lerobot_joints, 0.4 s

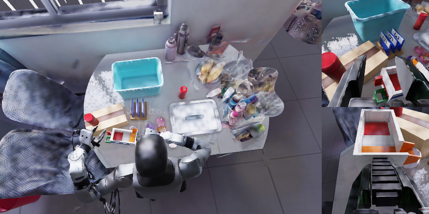R joints -42 -36 49 -29 47 29 14, 184 92 111, 11 95 -30, 97 -16 -16, 22. L joints 23 63 83 -31 -73 65 -42, 215 263 251, 82 -42 -38, -46 -89 0, 40. Camera -21 -20 1068, 37 -2 -93, -8 -100 -1
{"right_j1.pos": -42.0, "right_j2.pos": -36.1, "right_j3.pos": 49.5, "right_j4.pos": -29.4, "right_j5.pos": 46.9, "right_j6.pos": 29.2, "right_j7.pos": 13.9, "right_grip.pos": 27, "left_j1.pos": 22.9, "left_j2.pos": 63.3, "left_j3.pos": 82.8, "left_j4.pos": -31.4, "left_j5.pos": -73.0, "left_j6.pos": 65.0, "left_j7.pos": -42.0, "left_grip.pos": 48}

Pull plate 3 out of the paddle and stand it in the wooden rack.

{"right_j1.pos": -42.1, "right_j2.pos": -35.7, "right_j3.pos": 50.1, "right_j4.pos": -30.2, "right_j5.pos": 46.0, "right_j6.pos": 28.1, "right_j7.pos": 14.2, "right_grip.pos": 0, "left_j1.pos": 22.9, "left_j2.pos": 63.3, "left_j3.pos": 82.8, "left_j4.pos": -31.4, "left_j5.pos": -73.0, "left_j6.pos": 65.0, "left_j7.pos": -42.0, "left_grip.pos": 49}
